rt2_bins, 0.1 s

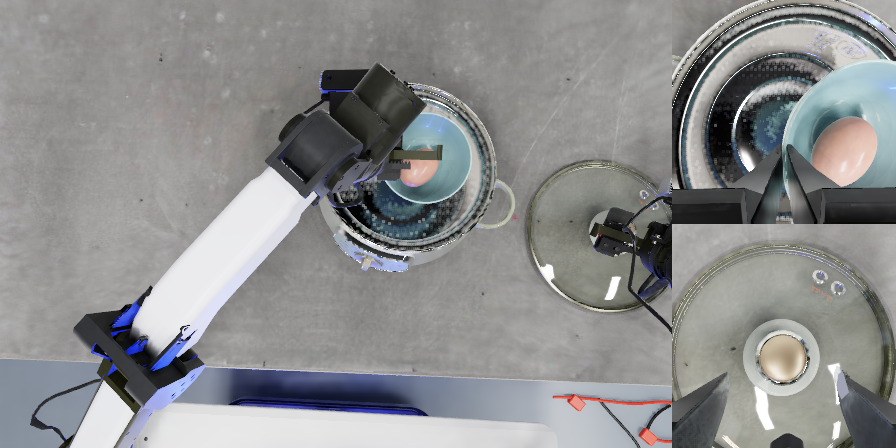R 343 -409 101, 40 -12 -91, -30 -96 0, 66. L 418 -51 171, 32 -26 -91, -7 -96 26, 3. Camera 197 -1 826, 19 0 -98, 5 -100 1

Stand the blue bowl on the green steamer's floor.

0 128 128 128 128 128 128 63 128 128 118 132 133 128 255
